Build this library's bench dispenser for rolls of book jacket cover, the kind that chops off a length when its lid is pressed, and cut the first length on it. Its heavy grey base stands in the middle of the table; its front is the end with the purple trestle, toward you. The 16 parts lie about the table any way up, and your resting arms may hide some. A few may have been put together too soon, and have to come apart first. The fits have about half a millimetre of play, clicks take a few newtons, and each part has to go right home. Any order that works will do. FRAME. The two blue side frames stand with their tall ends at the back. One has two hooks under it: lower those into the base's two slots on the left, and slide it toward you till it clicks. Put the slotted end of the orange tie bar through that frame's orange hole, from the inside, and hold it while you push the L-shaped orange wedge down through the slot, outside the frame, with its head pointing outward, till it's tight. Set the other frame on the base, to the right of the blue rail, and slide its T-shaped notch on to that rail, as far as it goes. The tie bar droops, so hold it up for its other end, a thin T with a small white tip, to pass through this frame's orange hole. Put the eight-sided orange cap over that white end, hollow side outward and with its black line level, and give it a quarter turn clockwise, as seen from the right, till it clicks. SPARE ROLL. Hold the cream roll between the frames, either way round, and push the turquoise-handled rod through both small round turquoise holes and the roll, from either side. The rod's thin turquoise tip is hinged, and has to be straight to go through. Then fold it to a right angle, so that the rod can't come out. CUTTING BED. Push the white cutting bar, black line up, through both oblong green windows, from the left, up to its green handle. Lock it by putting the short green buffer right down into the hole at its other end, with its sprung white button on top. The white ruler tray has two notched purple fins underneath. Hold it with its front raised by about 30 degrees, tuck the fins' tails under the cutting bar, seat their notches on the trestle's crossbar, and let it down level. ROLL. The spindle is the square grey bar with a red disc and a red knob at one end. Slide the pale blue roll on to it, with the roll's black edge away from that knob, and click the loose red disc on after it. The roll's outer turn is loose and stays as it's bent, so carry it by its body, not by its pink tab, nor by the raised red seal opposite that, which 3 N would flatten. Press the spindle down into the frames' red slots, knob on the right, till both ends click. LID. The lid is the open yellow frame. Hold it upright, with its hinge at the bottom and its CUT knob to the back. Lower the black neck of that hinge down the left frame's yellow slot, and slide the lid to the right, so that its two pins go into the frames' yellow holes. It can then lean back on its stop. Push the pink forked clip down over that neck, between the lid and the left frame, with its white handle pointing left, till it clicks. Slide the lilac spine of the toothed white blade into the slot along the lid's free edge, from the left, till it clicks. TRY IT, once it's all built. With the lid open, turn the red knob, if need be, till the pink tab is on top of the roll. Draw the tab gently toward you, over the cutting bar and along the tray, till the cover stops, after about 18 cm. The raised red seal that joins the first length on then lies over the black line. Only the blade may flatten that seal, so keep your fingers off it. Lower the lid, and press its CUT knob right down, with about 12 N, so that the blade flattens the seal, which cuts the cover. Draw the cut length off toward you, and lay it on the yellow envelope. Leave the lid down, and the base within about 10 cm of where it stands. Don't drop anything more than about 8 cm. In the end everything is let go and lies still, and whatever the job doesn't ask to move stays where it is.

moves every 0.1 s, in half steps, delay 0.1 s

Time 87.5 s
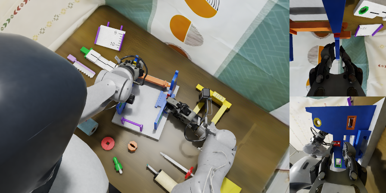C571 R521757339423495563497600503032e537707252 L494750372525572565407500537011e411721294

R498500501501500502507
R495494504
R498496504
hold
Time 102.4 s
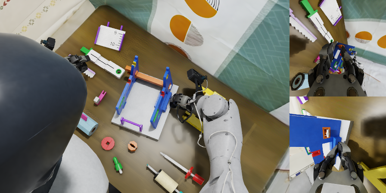C571 R526772344442571540572568485000e551693248 L449743374561558554554420525021e337686317

R474500499500496503505
R474498499500496503505
R474498499500496503505
R474498499500494503505
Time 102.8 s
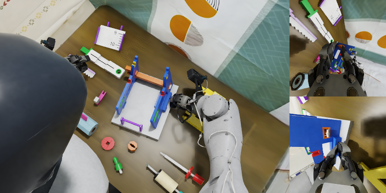C571 R526772344442571540572568484000e551693248 L449743374561558554554420525021e337686317

R474498499502494503505
R485498494502494503505
R496498488501496504505
R508500487498496501505
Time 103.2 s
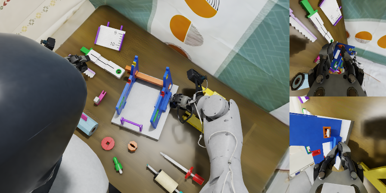C571 R526771343440570540571569486000e551693248 L449743374561558554554420525021e337686317

R514502489498498497505
R520502493498500494505
R516502491498498494505
R508502494498498497505
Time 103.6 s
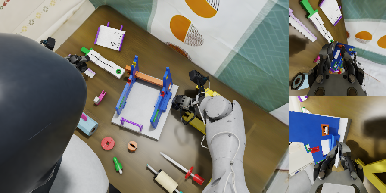C571 R529771342442571539573567486000e552692248 L449743374561558554554420525021e337686317

R500502497498498494505
R498504501496498491505
R490502503498498494505
R484502505499498498505
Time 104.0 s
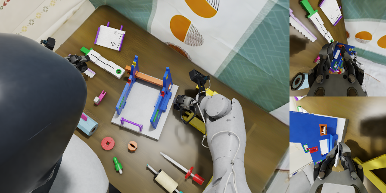C571 R530771342445574538576564485000e553691248 L449743374561558554554420525021e337686317

R483504500500498500505
R489504498500498500505
R495504496499498498505
R498504497499500498505
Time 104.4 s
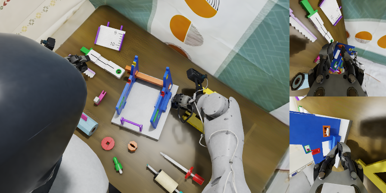C571 R528771343445574538576564486000e552691248 L449743374561558554554420525021e337686317

R498504497497500500505
R498504497497498500505
R499504498500498500505
R498500501500500500505
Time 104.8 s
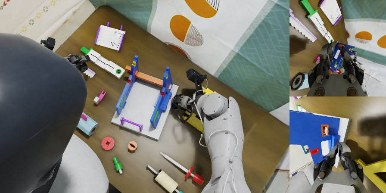C571 R527771342444574537576564486000e552691248 L449743374561558554554420525021e337686317

R500502500500500500505
R499500498500500500505
R499500498500500500505
R499500498500500500505
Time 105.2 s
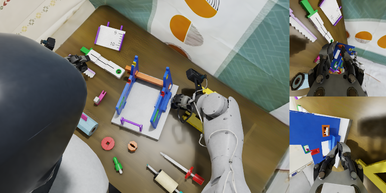C571 R527771342445575537576563486000e552692248 L449743374561558554554420525021e337686317

R500502500500500500505
R500500500500500500505
R497500502500500500505
R492500503500500500505
R488500504500500500505
R486500505500500500505
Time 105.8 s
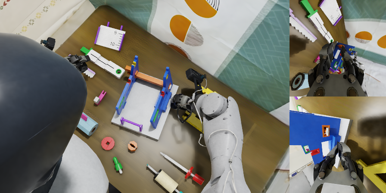C571 R527771343445575537576563486000e552692248 L449743374561558554554420525021e337686317

R486500505500500500505
R488500504500500500505
R484500505500498500505
R479498506500498500505
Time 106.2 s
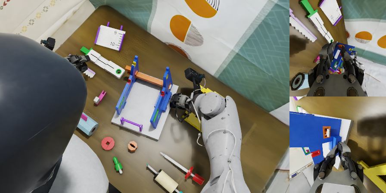C571 R526772343446575537577562485000e552692249 L449743374561558554554420525021e337686317

R476498505501498502505
R473496508502496503505
R473494508502496503505
R474494505502496503505
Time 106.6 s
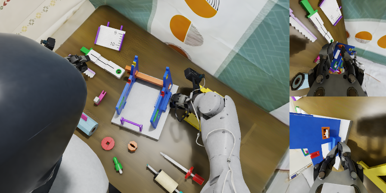C571 R526772344447576538577562484000e552692249 L449743374561558554554420525021e337686317

R474494505501496504505
R475494504501496504505
R475494504501496504505
R475492504502496503505
R475492504502496503505
R475492504501496504505
R475492504501496504505
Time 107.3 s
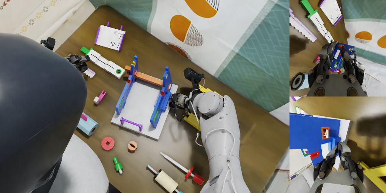C571 R526773344447576538577561484000e552692249 L449743374561558554554420525021e337686317

R475492504501496504505
R475494504501496504505
R476494505501496504505
R476492505501496504505
R476492505502496503505
R476492505504496505505
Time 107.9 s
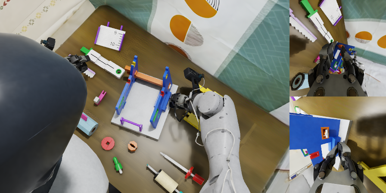C571 R526773344447576537577561484000e552692249 L449743374561558554554420525021e337686317

R486494501504496505500
R496496498
R505496496
R514498495497500502500
R511486494487502502500
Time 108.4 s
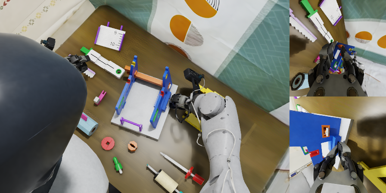C571 R527773342445575536576563485000e552691250 L449743374561558554554420525021e337686317

R500472497477504503500
R491470504480502503500
R486476505485500504500
R485490506491500502500
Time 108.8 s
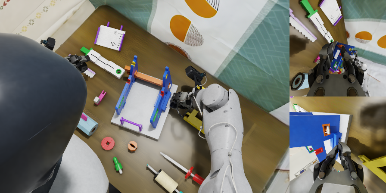C571 R526768341444579526575562475000e551689253 L449743374561558554554420525021e337686317

R483496510
R488500507
R492502503
R492504503
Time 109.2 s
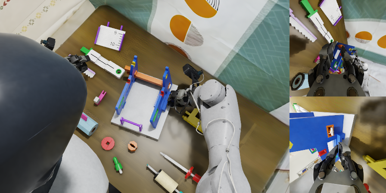C571 R524768343444579525575561474000e550689255 L449743374561558554554420525021e337686317

R496506501
R500508500
R504508499
R504508499
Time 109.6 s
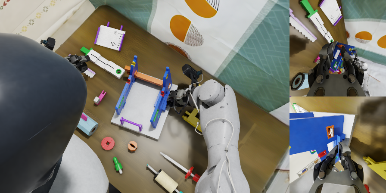C571 R524769343444579525575561474000e550690255 L449743374561558554554420525021e337686317

R503506498
R502506499
R502504499
R502504499
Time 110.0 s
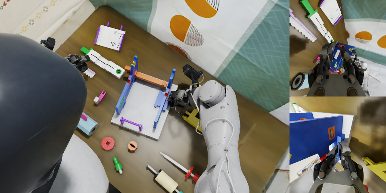C571 R524770343443579525575562475000e550690255 L449743374561558554554420525021e337686317

R502504499
R502504499
R502504499
R502504499
R502504499
R502504499
R502504499
R502504499
R502504499
R502504499
R502504499
R502500499
R500496500
R505498496501500504500
R511500494503500510500
R518504494503502510500
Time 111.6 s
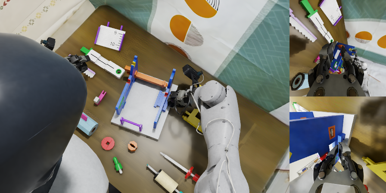C571 R525769342441577525573564475000e549690255 L449743374561558554554420525021e337686317

R516508495503502510500
R507510500502502509500
R501514502
R492506503
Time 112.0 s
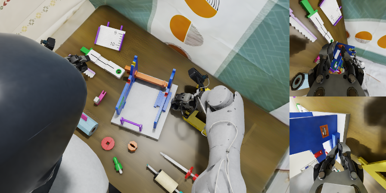C571 R527772341438573527569568475000e548691256 L449743374561558554554420525021e337686317

R489500506
R489498506
R488498507
R489500506
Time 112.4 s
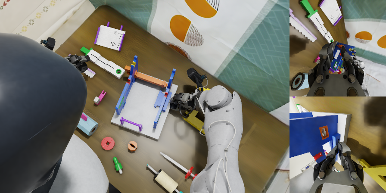C571 R526772342437573527569568475000e548692256 L449743374561558554554420525021e337686317

R488500504
R488500504
R488500504
R492500503
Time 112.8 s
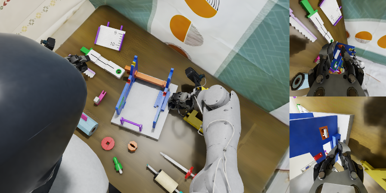C571 R524772343437573527569568475000e547692257 L449743374561558554554420525021e337686317

R494500502
R496500501
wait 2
R496500501
R492500503
R492500503
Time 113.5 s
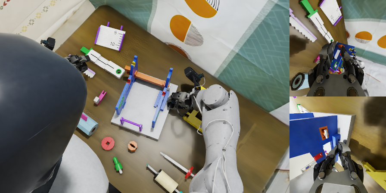C571 R523772343437573527569568475000e547692257 L449743374561558554554420525021e337686317

R492500503
R496500501
hold
hold
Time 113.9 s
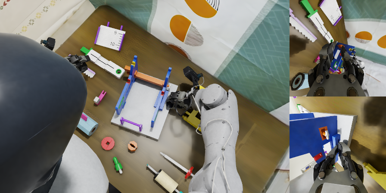C571 R522772343437573527569568476000e547692257 L449743374561558554554420525021e337686317

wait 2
R498500501
R497500502
R494500502
R492500503
R494500502
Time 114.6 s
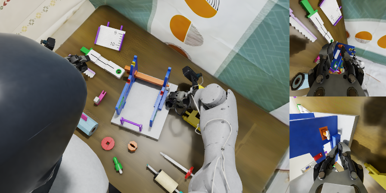C571 R522772344437573527569568475000e547693257 L449743374561558554554420525021e337686317

hold
R497498502
R497498502
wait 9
R512498496502500499505 L508490487490498497530
R526498491502500499505 L517482472480496493530
